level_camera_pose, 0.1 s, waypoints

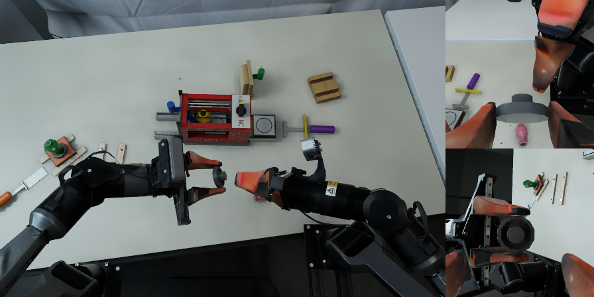R 62 573 133, -90 35 25, 38 93 4, 74. L 1 594 149, 93 34 12, 13 -1 -99, 40. Camera 869, 2 94 33, 100 -2 0
R516643283410535525538593504074 L500649287593534512513499401040

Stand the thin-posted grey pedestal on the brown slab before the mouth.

R515643284410536525538593504071 L500649287593534512513499401028
